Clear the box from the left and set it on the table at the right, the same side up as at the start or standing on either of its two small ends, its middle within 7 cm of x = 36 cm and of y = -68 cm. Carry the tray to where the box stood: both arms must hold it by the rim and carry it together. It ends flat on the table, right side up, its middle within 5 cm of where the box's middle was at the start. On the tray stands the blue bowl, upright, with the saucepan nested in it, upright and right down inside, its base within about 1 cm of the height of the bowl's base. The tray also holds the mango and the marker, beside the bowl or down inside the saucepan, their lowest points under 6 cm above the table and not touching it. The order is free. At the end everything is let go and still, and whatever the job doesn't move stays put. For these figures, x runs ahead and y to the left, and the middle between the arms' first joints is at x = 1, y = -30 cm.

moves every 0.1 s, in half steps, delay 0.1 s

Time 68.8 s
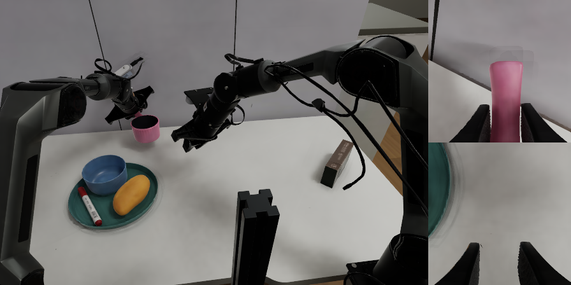C537 R484611391457587524575520562026 L434616445496573568578460548019

L499472465504526503490
L499478465502526502490
L499484465502526502490
L499488465500526502490
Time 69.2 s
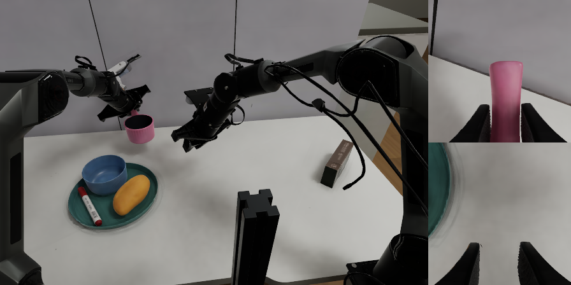C537 R484611391457587524575520562026 L435611440505572569584460536019

L501490464500526500490
L502492462502526500490
L504494458500528500490
L505498454500532500490
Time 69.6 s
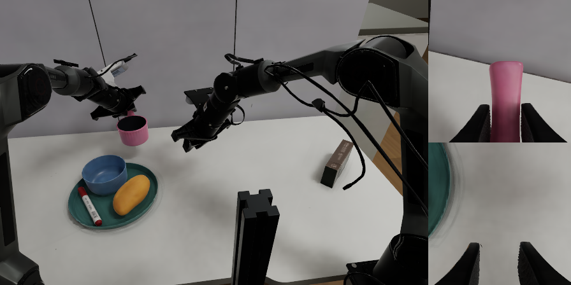C537 R484611391457587524575520562026 L434608434515571569589459522019

L507498453500536500490
L508502445502542500490
L510504437502546500490
L513508431502550500490
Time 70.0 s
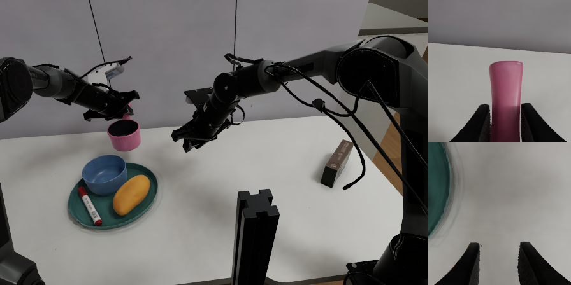C537 R484611391457587524575520562026 L434607426528570565592460504019

L513508427500552498490
L513508425500552498490
L515506425500550498490
L514504446500536498490
